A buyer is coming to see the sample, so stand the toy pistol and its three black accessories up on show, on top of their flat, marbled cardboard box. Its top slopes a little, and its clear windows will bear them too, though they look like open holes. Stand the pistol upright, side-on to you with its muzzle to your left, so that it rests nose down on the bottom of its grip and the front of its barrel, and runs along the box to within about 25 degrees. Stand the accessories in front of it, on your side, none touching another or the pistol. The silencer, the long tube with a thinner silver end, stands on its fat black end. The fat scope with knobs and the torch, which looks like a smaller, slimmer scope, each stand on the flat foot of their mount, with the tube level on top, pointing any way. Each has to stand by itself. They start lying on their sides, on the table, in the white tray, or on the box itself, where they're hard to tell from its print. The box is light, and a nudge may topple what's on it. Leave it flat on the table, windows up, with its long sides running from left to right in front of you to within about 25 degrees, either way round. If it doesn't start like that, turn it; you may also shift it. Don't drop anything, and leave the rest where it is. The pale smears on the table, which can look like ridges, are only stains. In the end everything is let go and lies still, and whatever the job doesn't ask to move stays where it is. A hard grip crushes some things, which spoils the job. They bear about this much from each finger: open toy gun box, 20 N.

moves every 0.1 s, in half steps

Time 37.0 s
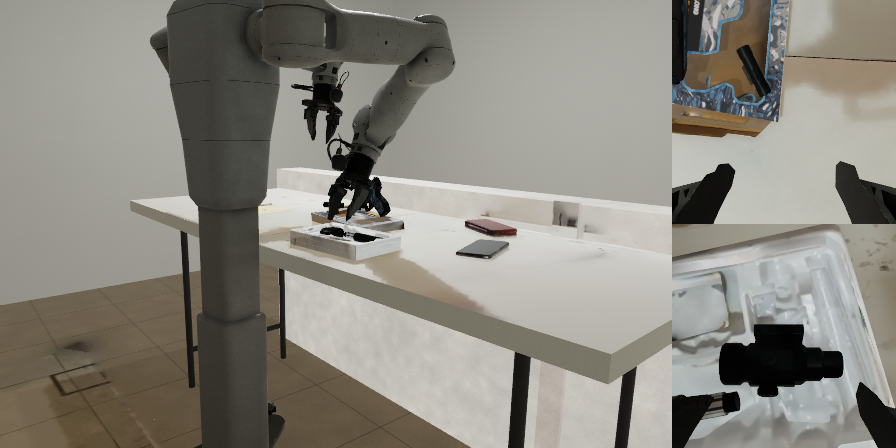C511 R502561569464587467446509584081e548465526 L489514648494597475425479437057e426430628

R495508495e496488510
R495508495e496484512
R499506496
R496506497
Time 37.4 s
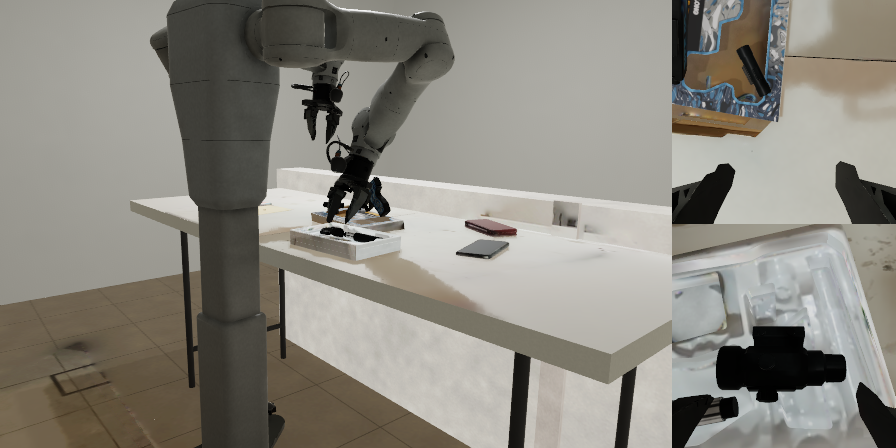C511 R502563568464587467446509584081e547463527 L489514648494597475425479437057e426430628

R494506497
R495508495
R495508495
R493508495
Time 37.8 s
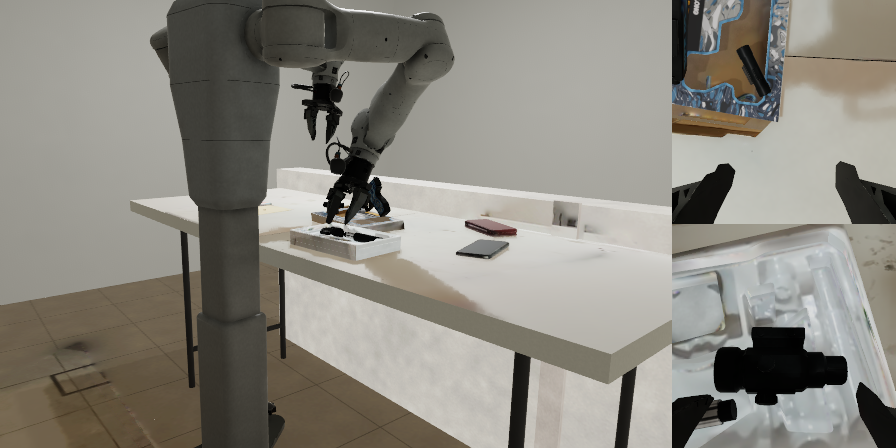C511 R501564568464587467446509584081e547463527 L489514648494597475425479437057e426430628

R493508495
R495508495e497494506
R495508495e497494508
R499506496
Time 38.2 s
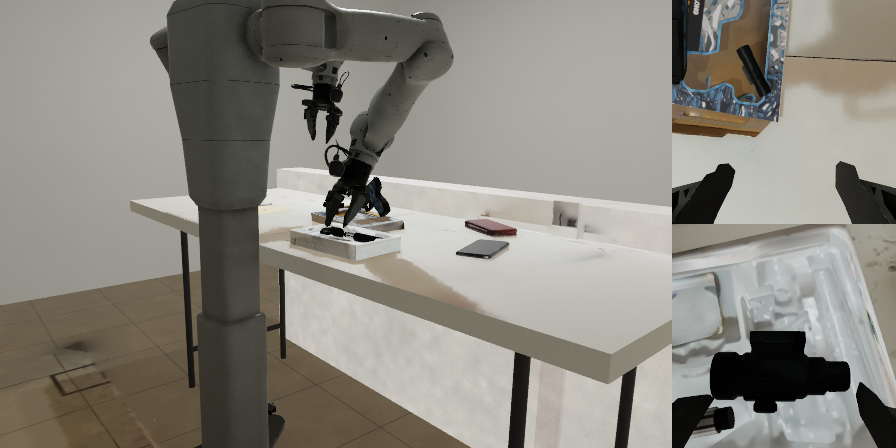C511 R500565568464587467446509584081e547463528 L489514648494597475425479437057e426430628

R496506497
R494508497
R495508495
R495508495
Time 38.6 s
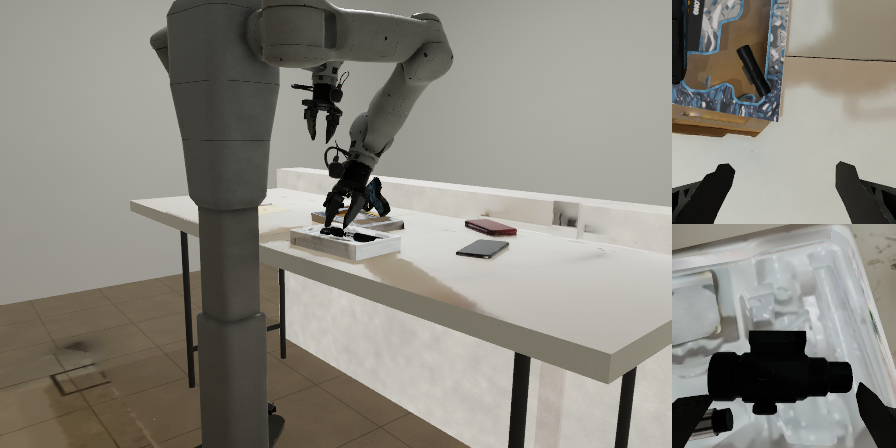C511 R500566567464587467446509584081e547463528 L489514648494597475425479437057e426430628

R495508495
R495508495
R493508495
R493508495
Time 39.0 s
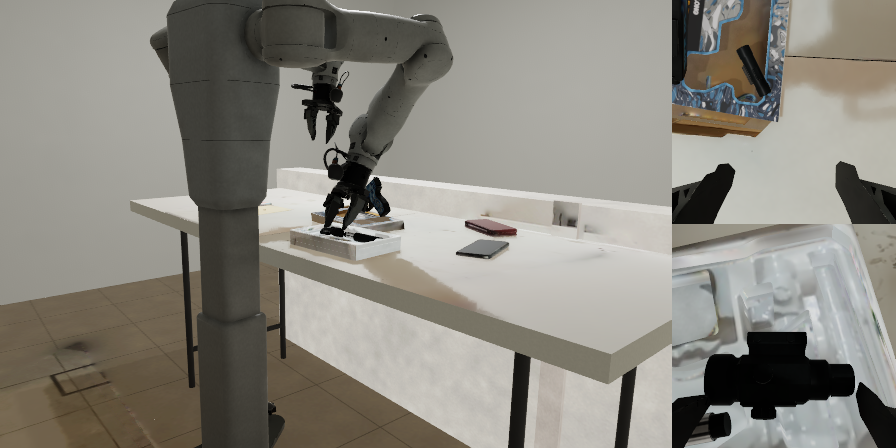C511 R500567567464588467446509584081e547464528 L489514648494597475425479437057e426430628

R493508495
R495508495
R495508495
R495508495
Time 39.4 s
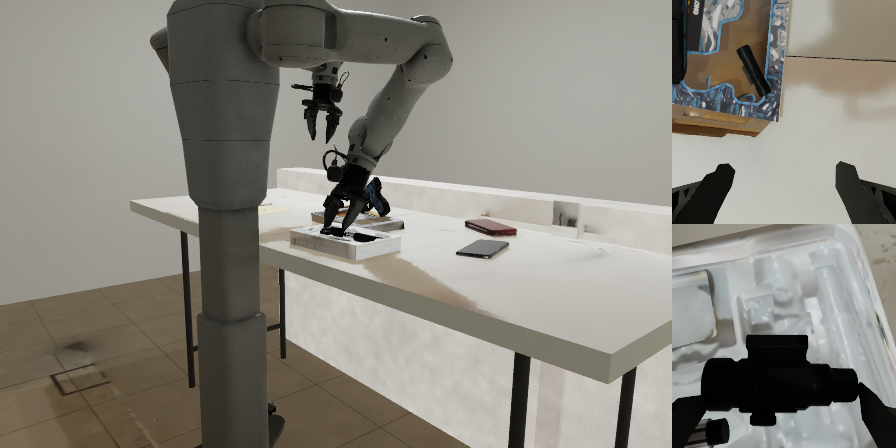C511 R499568566464587467446509584081e547465528 L489514648494597475425479437057e426430628

R495508495
R493508495
R493510495
R493508495
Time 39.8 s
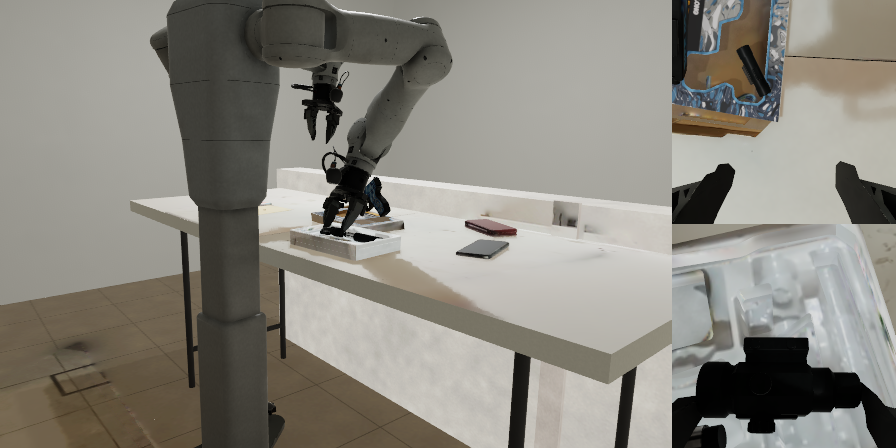C511 R499570566464587467446509584081e547465529 L489514648494597475425479437057e426430628

R496504497500498502460
R496502497500498502460
R498502498500500500460
R498502498500500500460
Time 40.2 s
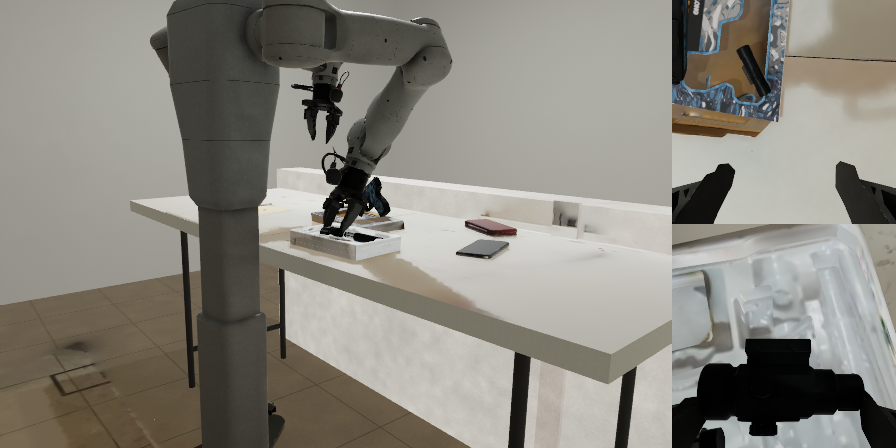C511 R498570566464587467445509583075e547465529 L489514648494597475425479437057e426430628

R498502498500500500460
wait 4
R500500500
hold
hold
hold
R500476500
R500452500
R504440515507498497490
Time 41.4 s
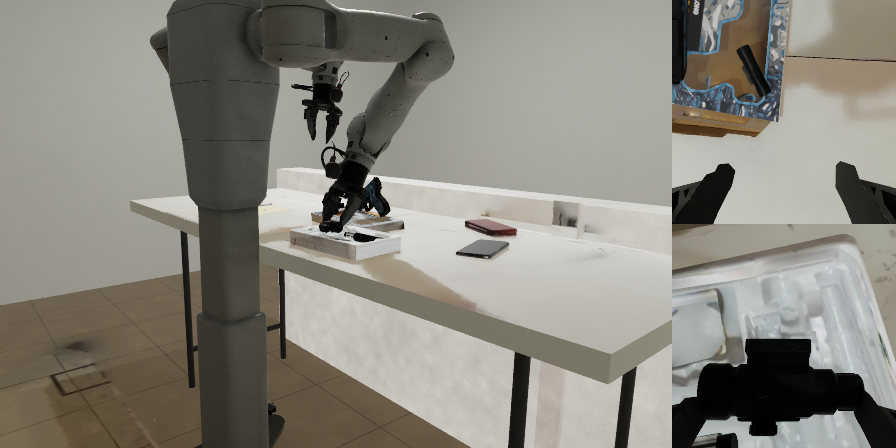C511 R498566565464587466445510583075e547463527 L489514648494597475425479437057e426430628

R507440521511494494490
R509438544525486482490
R513436565541480472490
R510448575548476469490e502462488
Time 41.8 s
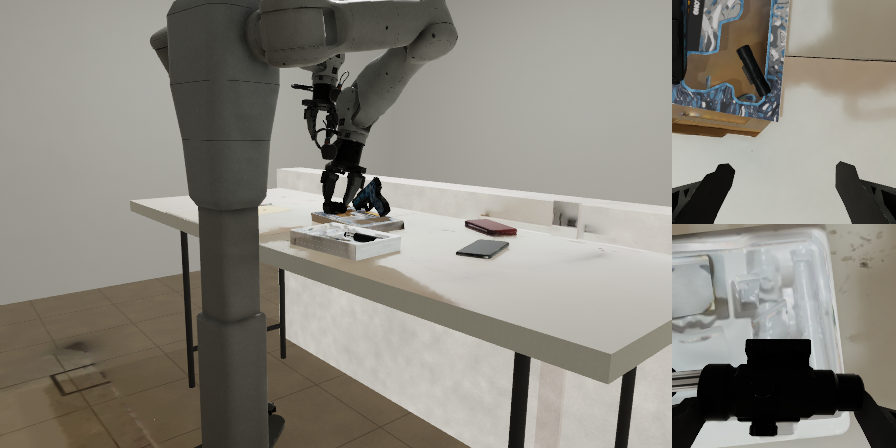C511 R500555573478595480439502579075e548453526 L489514648494597475425479437057e426430628

R512464571546476469490e501480492
R505480570545476471490
R509488570546476469490
R509494566544476469490
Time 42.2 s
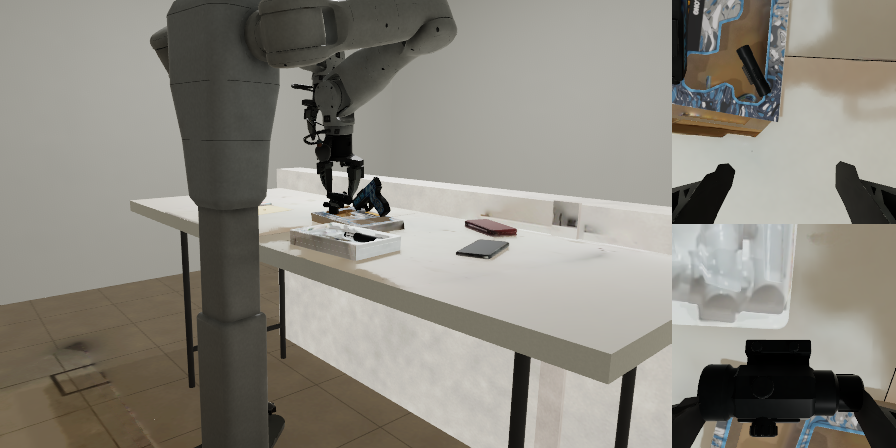C511 R504550591505598517424493565075e547450526 L489514648494597475425479437057e426430628

R509496566544476469490
R510498564544476469490e493514517
R508500562544476469490e492520521
R506510560541478470490
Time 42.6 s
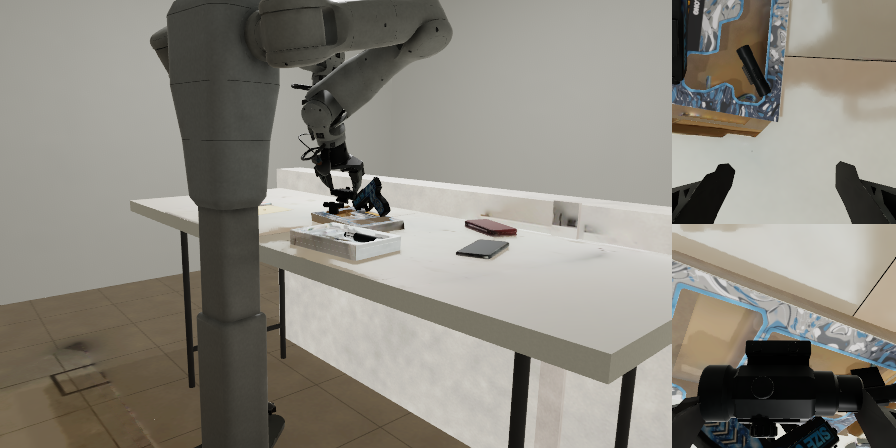C511 R507549605520585548414492550075e546451530 L489514648494597475425479437057e426430628

R506514562542476468490
R511520555537480472490
R512524547533482473490
R511530530519490483490
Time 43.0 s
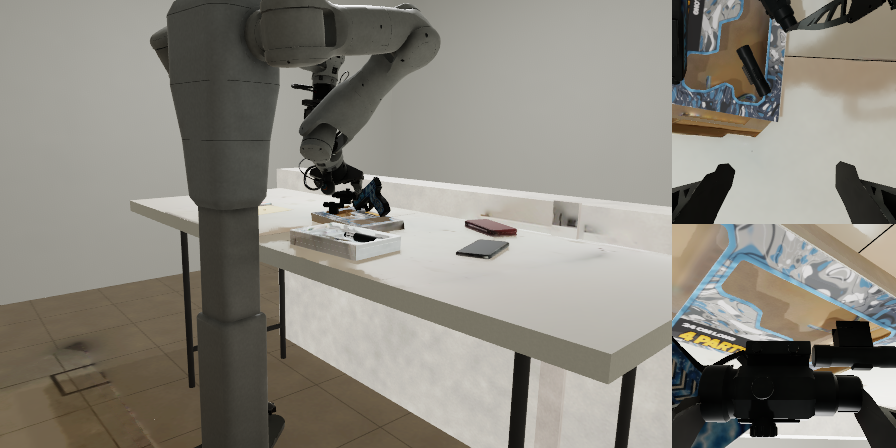C511 R508553618526561575406499533075e541457539 L489514648494597475425479437057e426430628

R508538513508496491490e492540511
R505534509e498540502
R504540501
R504522501
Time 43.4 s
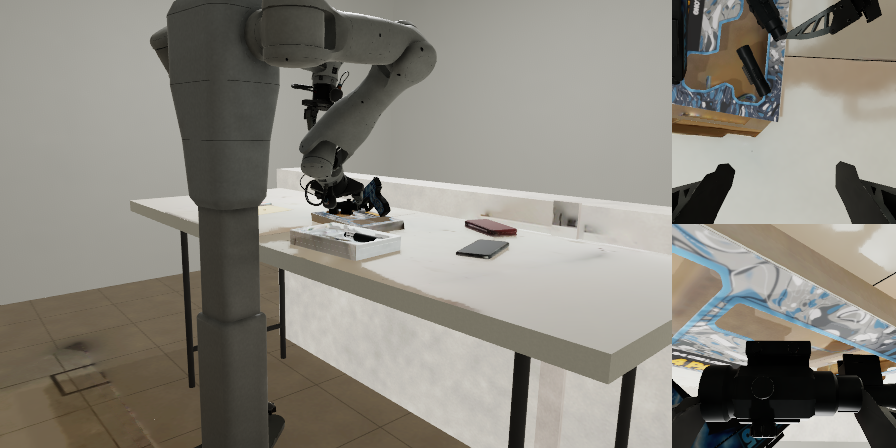C511 R509559619526558577405501532075e539464540 L489514648494597475425479437057e426430628

R504506501
R503498505
R504498503
R504498503
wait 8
R500504500
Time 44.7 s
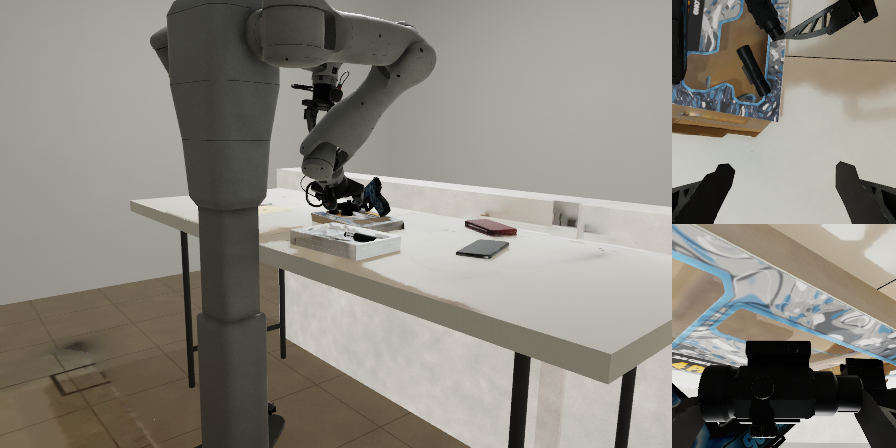C511 R509560619527558577405501532075e539465541 L489514648494597475425479437057e426430628

R500506500
R498508500
R496506499
R496508497
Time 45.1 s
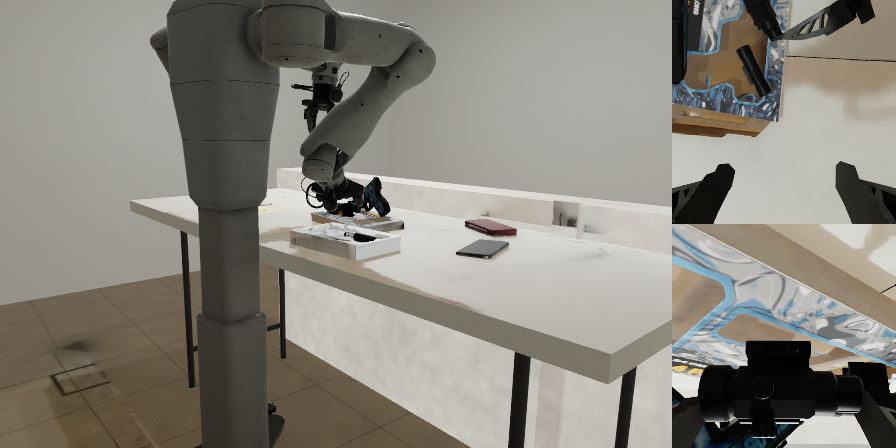C511 R509561619527558577405501532075e539465541 L489514648494597475425479437057e426430628

R496508497
R496510497
R496506499
R498508500
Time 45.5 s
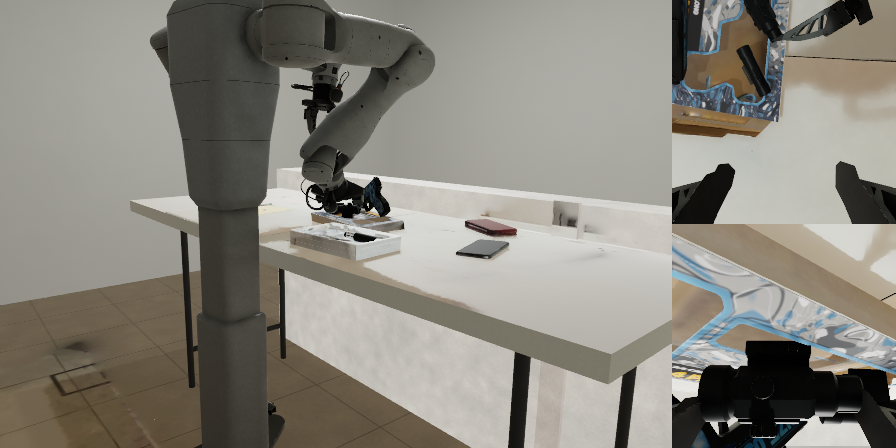C511 R509562619527558577405501532075e539466541 L489514648494597475425479437057e426430628

R498508500
R500500500
R500500500
R500498500
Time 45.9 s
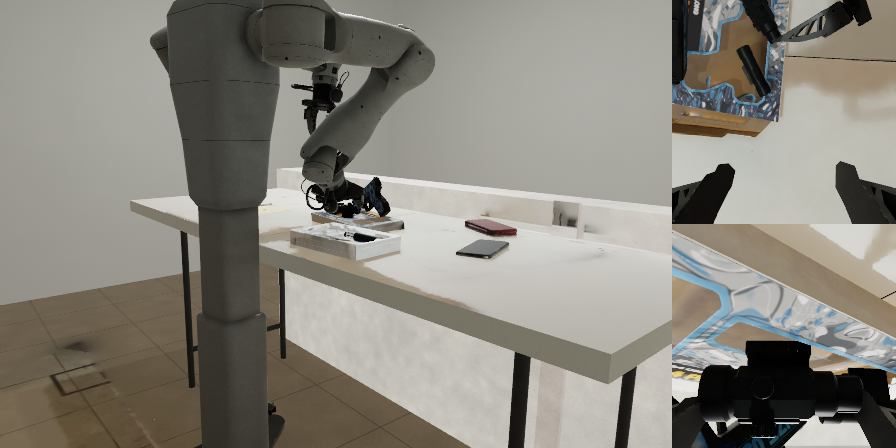C511 R509562620527558577405501532075e539466541 L489514648494597475425479437057e426430628

hold
hold
hold
hold
R498500500502500500514
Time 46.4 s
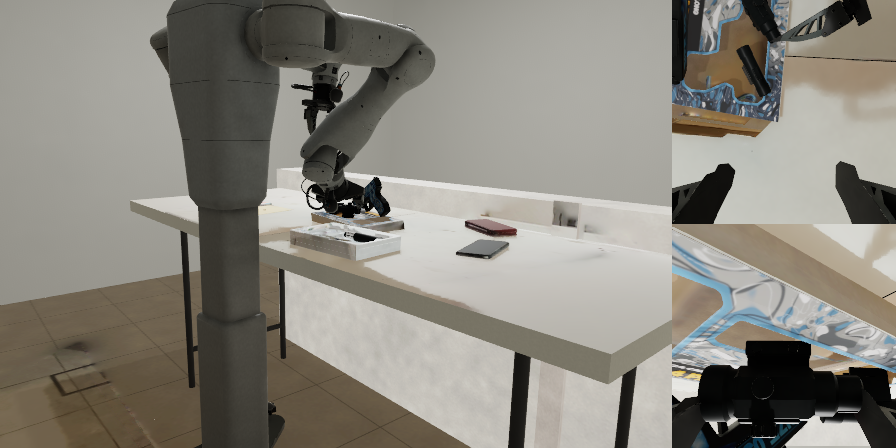C511 R509562620527558577405501532075e539466541 L489514648494597475425479437057e426430628

R498500500502500500507
R499502496500500500506
R501502496
hold
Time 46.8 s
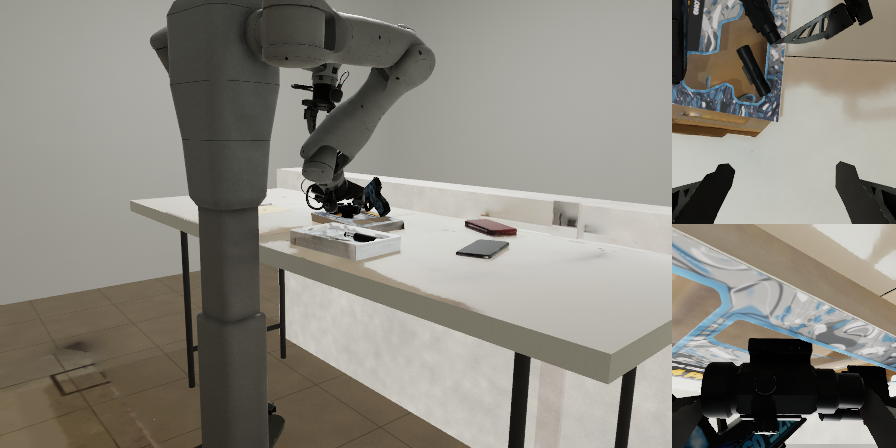C511 R509562620527557577405501532082e539466541 L489514648494597475425479437057e426430628

hold
R494490485
R489478470
R484466451
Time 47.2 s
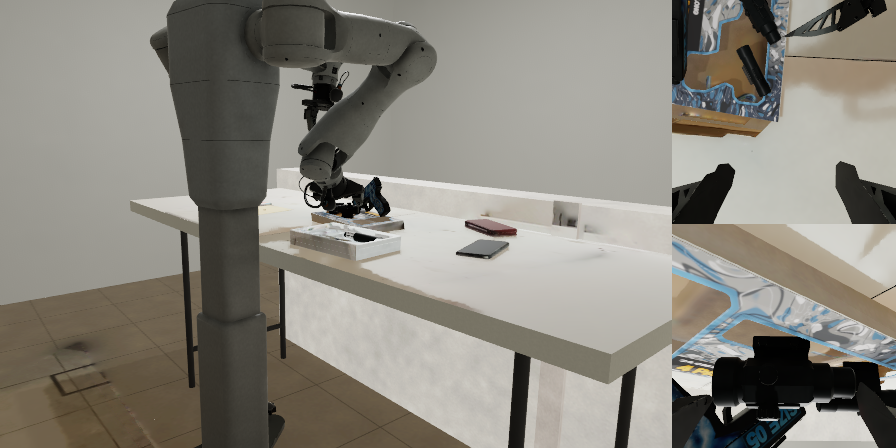C511 R508559615527557577405501532082e540463539 L489514648494597475425479437057e426430628

R484460439
R493478432476482496460
R504496430455466490460
R519492436453462488467
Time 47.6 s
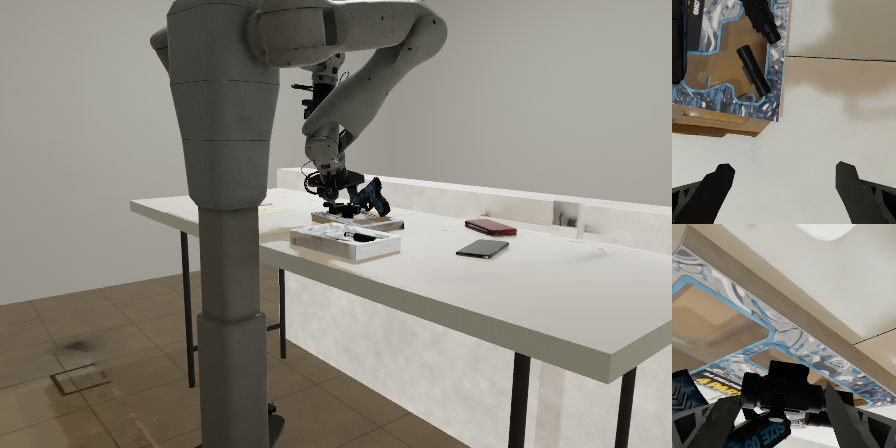C511 R506557602519570569402508519049e543453534 L489514648494597475425479437057e426430628

R519494434451462488486e508414455
R523494433451464488500e498422463
R519496432453464488500
R519496424451462488500
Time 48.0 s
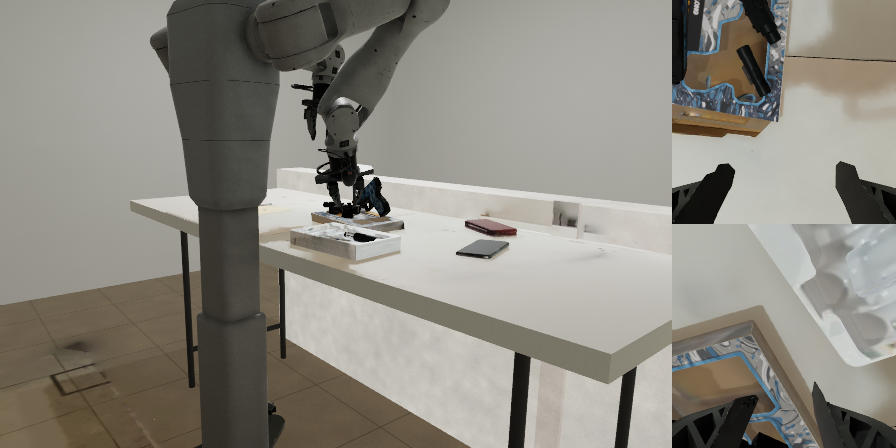C511 R509558584508592538403517481035e542435528 L489514648494597475425479437057e426430628

R516498415451462488500
R519498420452462486500
R519500422452462486500
R522498431453462488500e473484526
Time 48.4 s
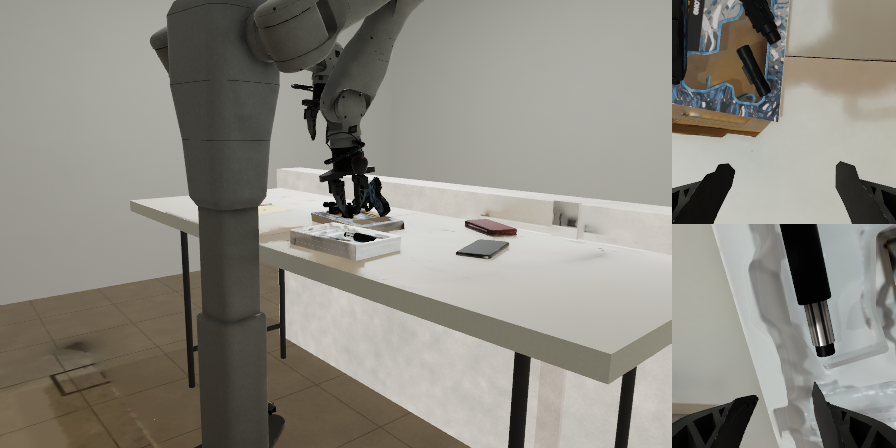C511 R512558565510599504415511448035e535426531 L489514648494597475425479437057e426430628

R520500430453464488500e470492536
R512500449463472490500
R511500461473478493500
R507500481486490498500
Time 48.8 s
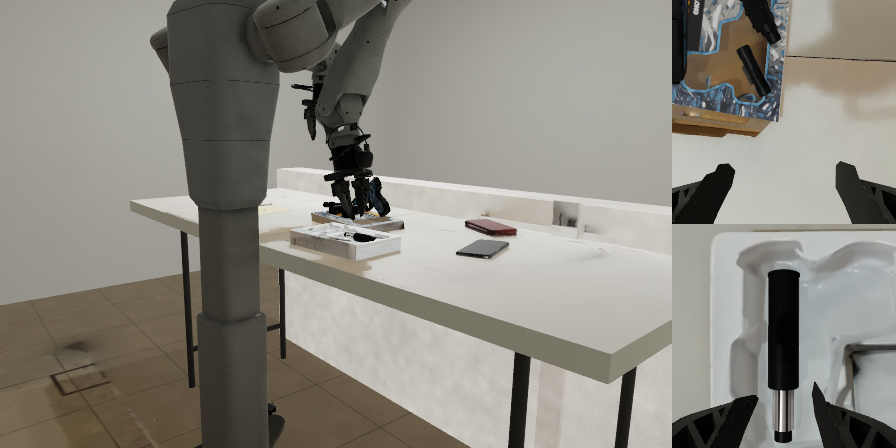C511 R514558555517597482427500431035e530425537 L489514648494597475425479437057e426430628

R503500496e482492513
Re484490510
R506498503
hold
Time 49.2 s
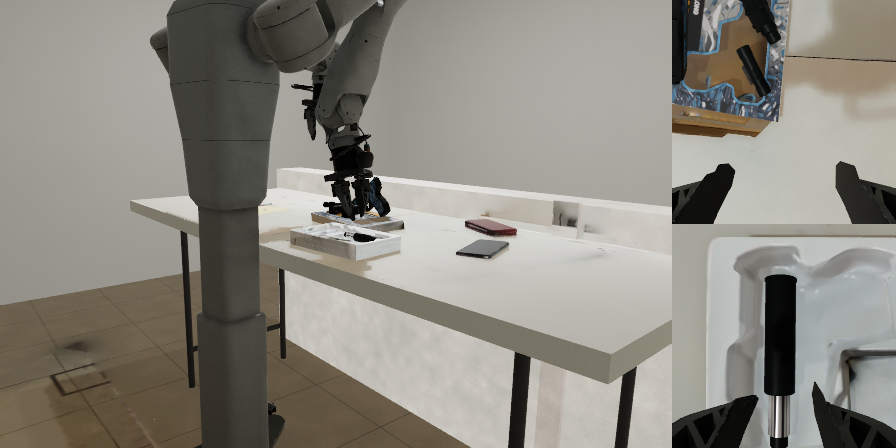C511 R515558554517597481427500431035e528425539 L489514648494597475425479437057e426430628

hold
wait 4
R501520496
R503540494
R502546488
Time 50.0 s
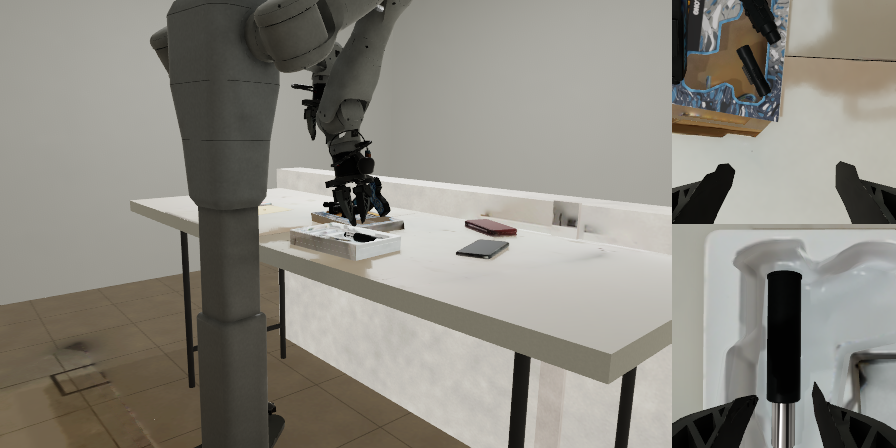C511 R515562554518597482427500431035e529427540 L489514648494597475425479437057e426430628

R504544488e494528525
R504534490e490520523
R505526493
R503522494
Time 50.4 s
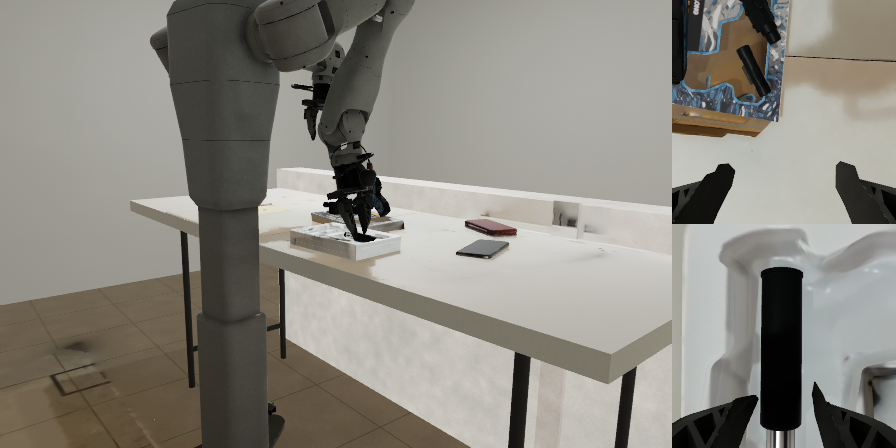C511 R516569553518597482427500431035e528432544 L489514648494597475425479437057e426430628

R503520494
R501512496500500500465
R500504498500500500465
R498502498500500500478
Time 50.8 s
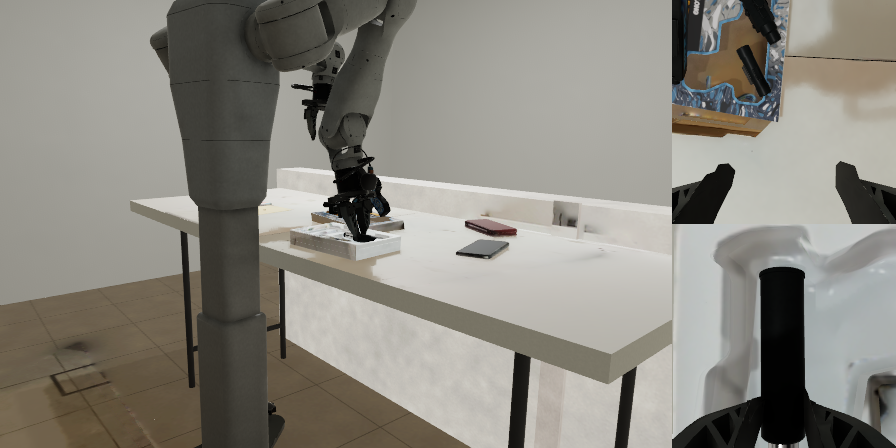C511 R517571552518597482427500431022e528433545 L489514648494597475425479437057e426430628

R498502498500500500479
R498502498500500500479
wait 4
R498476498
R498450498
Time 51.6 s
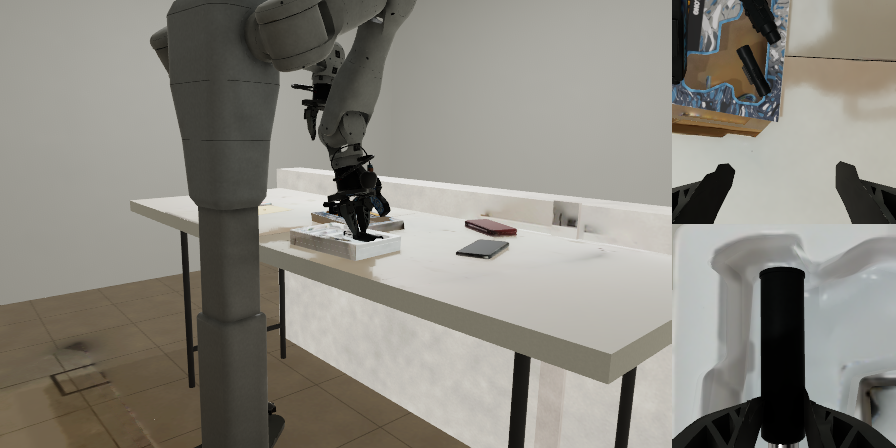C511 R517568552518597481427500431022e528431543 L489514648494597475425479437057e426430628

R500434510504500503490
R501430516507500505490
R502418537522500516490
R501406557536500528490
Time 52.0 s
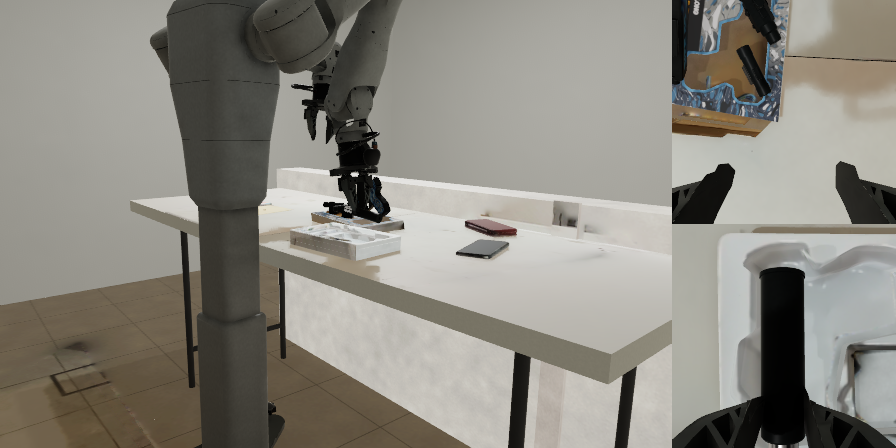C511 R516553557508599492428500431022e530419530 L489514648494597475425479437057e426430628

R507420568545500536490
R509440570546502538490
R507468566544504538490
R511484569546502538490
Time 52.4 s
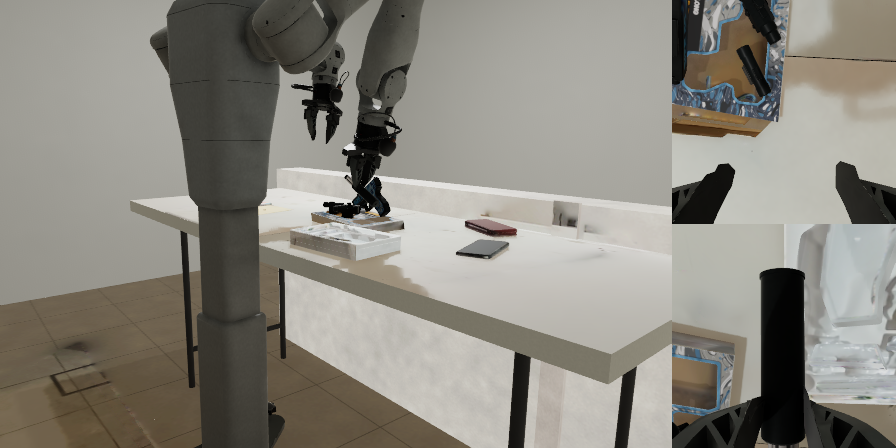C511 R516543570483596522428503431022e538416509 L489514648494597475425479437057e426430628

R508496564544502540490
R510500564544504540490
R509502566544504540490e548594465
R510504564544502540490
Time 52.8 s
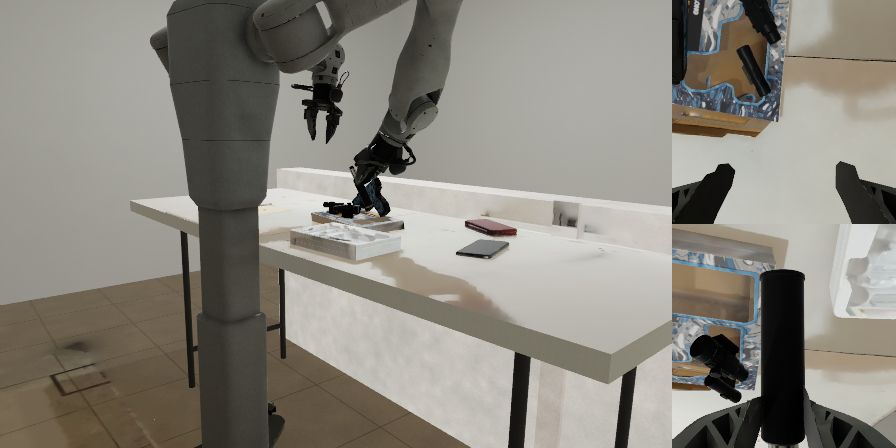C511 R516542585457574551427504432022e549432499 L489514648494597475425479437057e426430628

R507506568544502540490
R509512568542502539490
R510520560538502537490
R510526552535502532490
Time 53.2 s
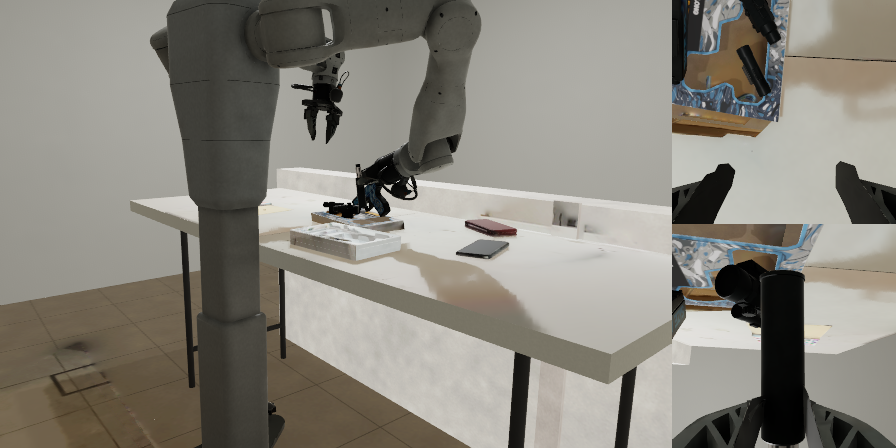C511 R517542599440538570425504434022e554454503 L489514648494597475425479437057e426430628

R507534534523500520490
R503540521511500508490e494572511
R502536512e494554499
R503536505
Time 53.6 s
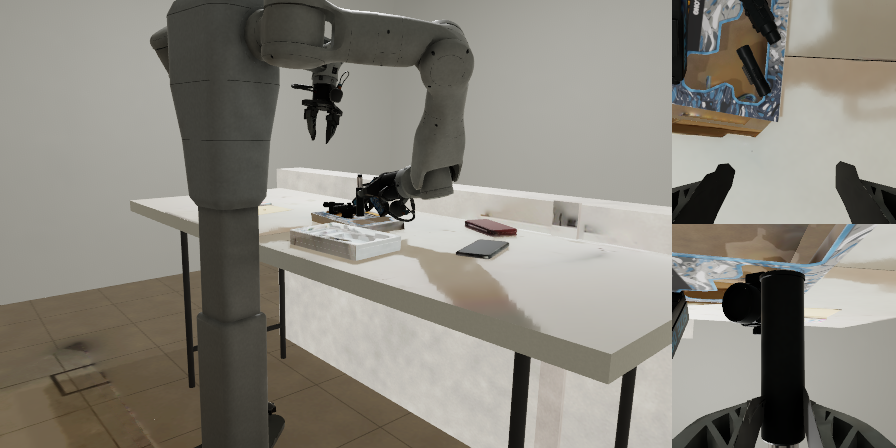C511 R517549604437524574425505434022e553470507 L489514648494597475425479437057e426430628

R504522501
R502506502
R503496505
R501496504
R502496502
R502496502
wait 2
R502502500
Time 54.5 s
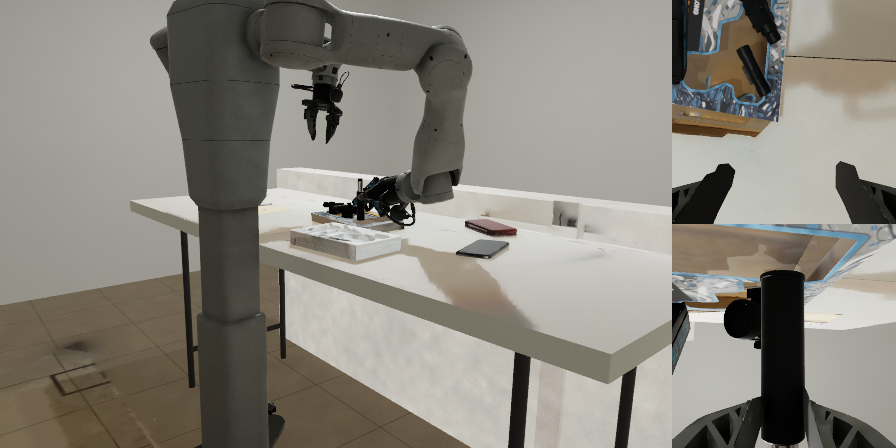C511 R517552604437524574425505434022e552472508 L489514648494597475425479437057e426430628

R502506500
R500508500
R498506500
R498506500e499516484
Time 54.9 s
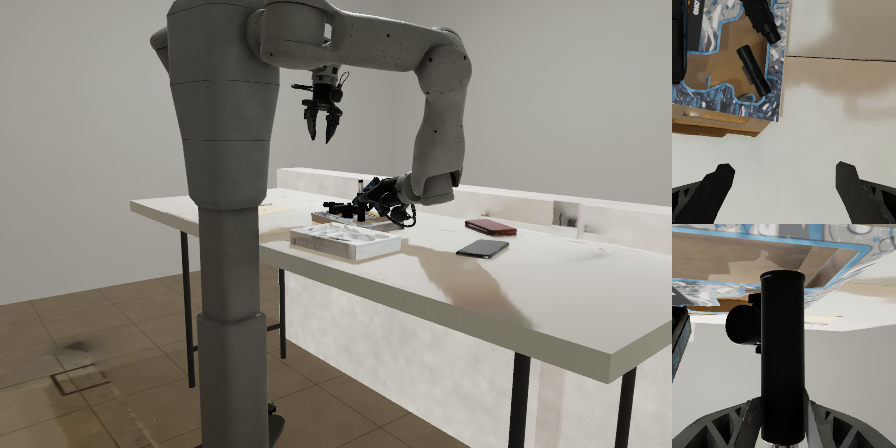C511 R517553604437524574425505434022e552473508 L489514648494597475425479437057e426430628

R498508500e499520482
R502508500
R500506500
R500506500
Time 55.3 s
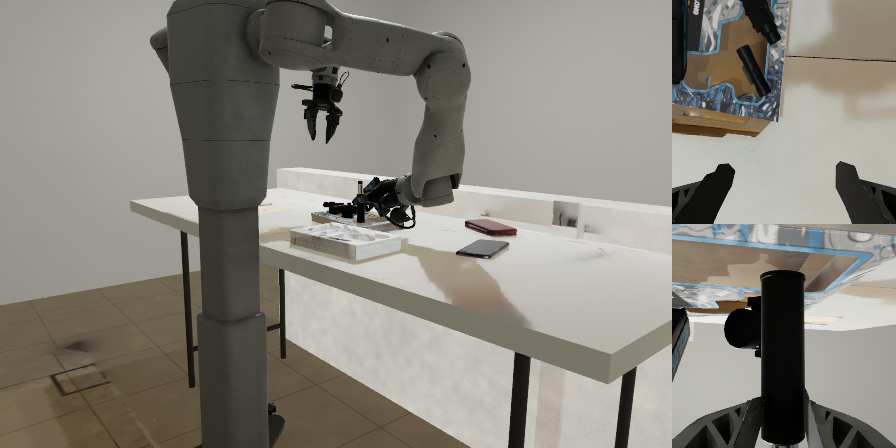C511 R517553604437523574425505434022e552475506 L489514648494597475425479437057e426430628

R500500500
hold
hold
hold
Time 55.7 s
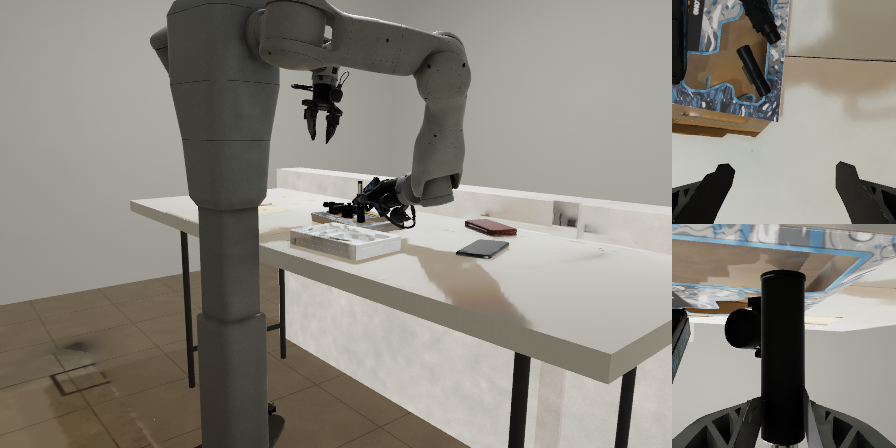C511 R517553604437524574425505434022e552475506 L489514648494597475425479437057e426430628

hold
R500500500500500500516
R500502500500500500516
R500502500500500500513
hold
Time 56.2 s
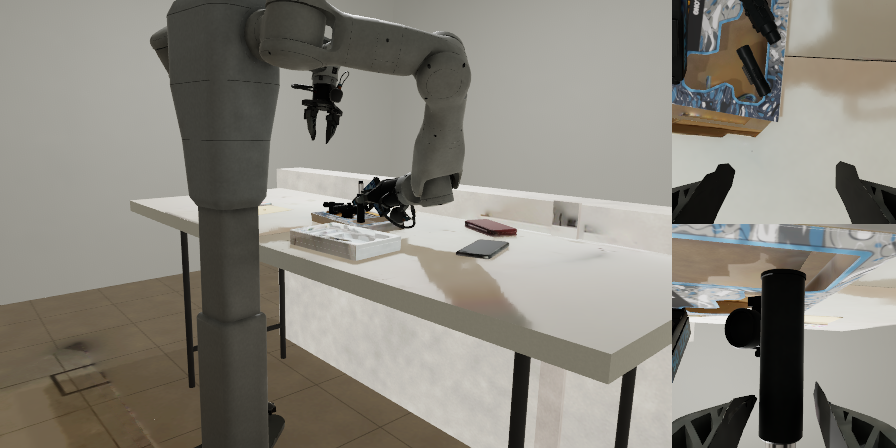C511 R517553604437524574425505434037e552475506 L489514648494597475425479437057e426430628

hold
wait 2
R511496486
R523492473
R535486461
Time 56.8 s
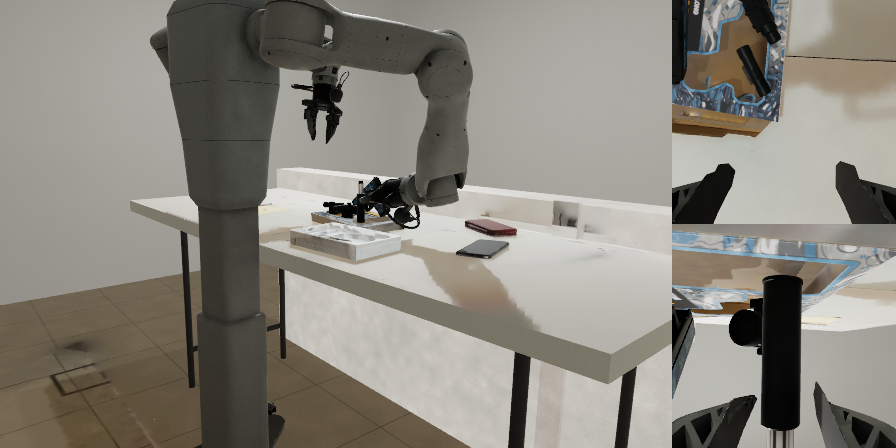C511 R520553600437524574425505434037e553474503 L489514648494597475425479437057e426430628

R540480454e505496446
R552460446e504488428
R560440445
R550442458
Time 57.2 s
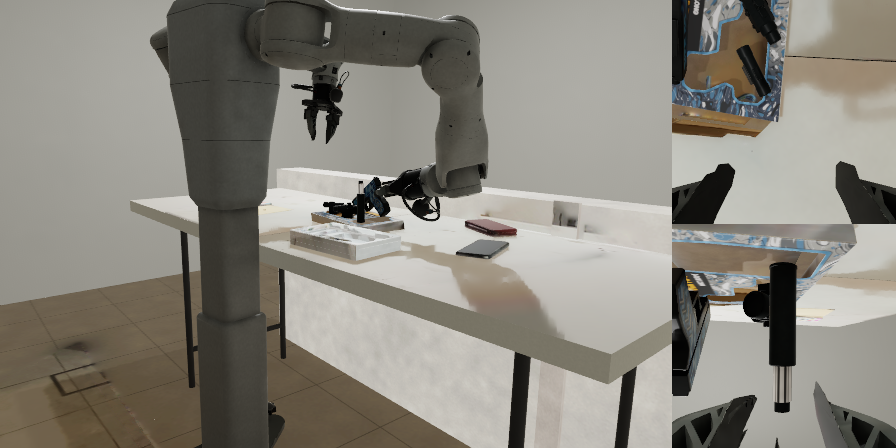C511 R531545589437524574425504434037e553471491 L489514648494597475425479437057e426430628

R537454472
R516474487
R506488499
R498494502
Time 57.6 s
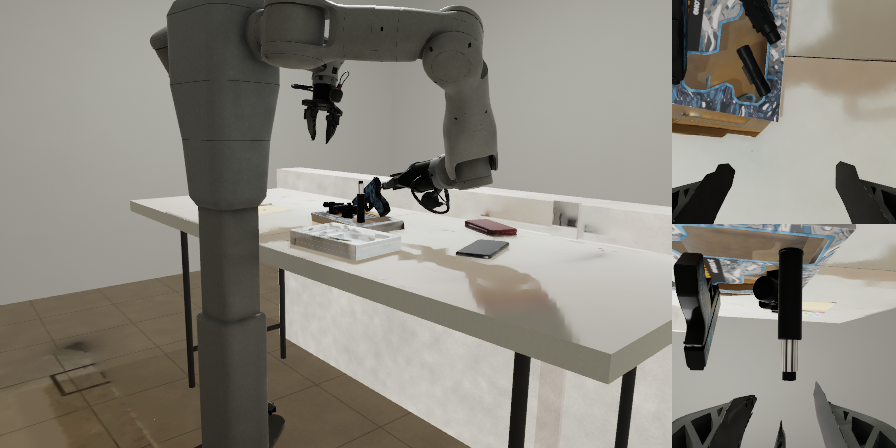C511 R534541586437524574425505434037e553468487 L489514648494597475425479437057e426430628

R498496502
R500496502
hold
hold
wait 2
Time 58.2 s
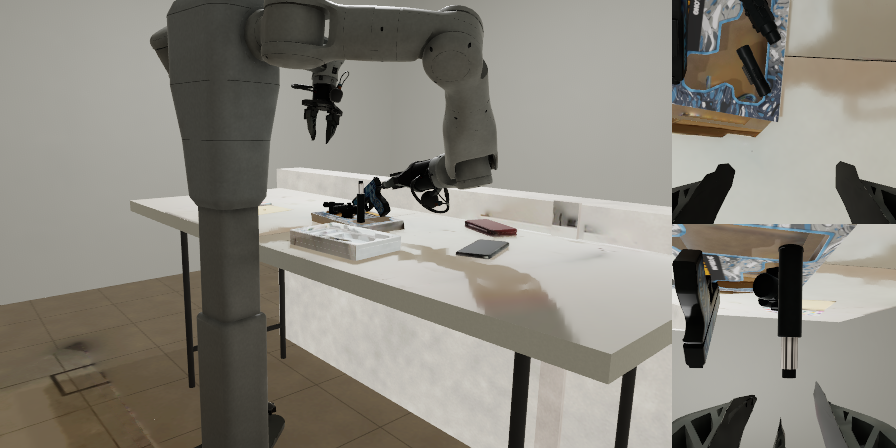C511 R534541586437524574425505434037e553468487 L489514648494597475425479437057e426430628

hold
hold
hold
hold
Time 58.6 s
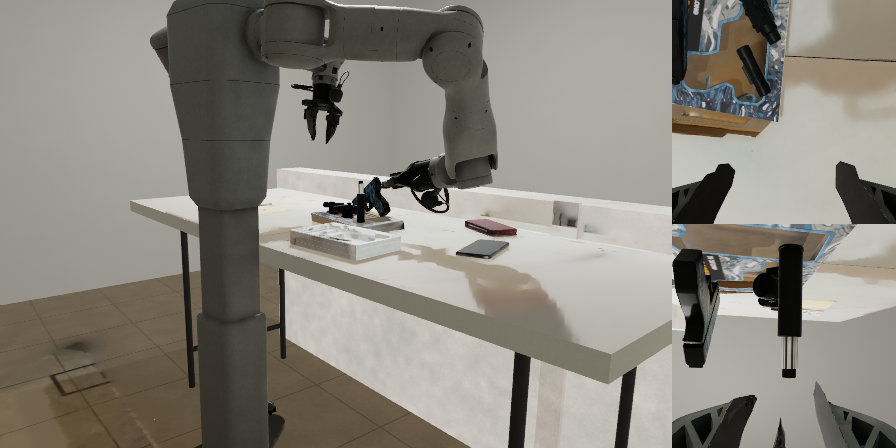C511 R534541586437524574425505434037e553468487 L489514648494597475425479437057e426430628

hold
hold
hold
hold
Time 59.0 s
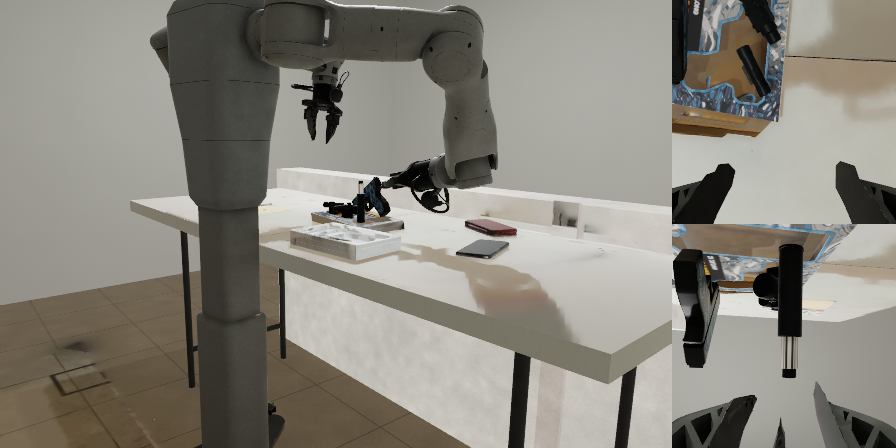C511 R534541586437524574425505434037e553468487 L489514648494597475425479437057e426430628

done
